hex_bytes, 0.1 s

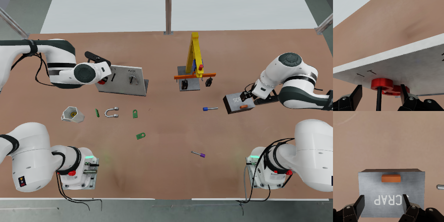R 471 814 383, 3 100 1, -98 3 -18, 68. L -420 755 515, -31 79 52, 87 46 -20, 67. Camera 935, -1 93 36, 100 1 0

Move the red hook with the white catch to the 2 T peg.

8008008008008008003BD7FE7E880D80080080048E
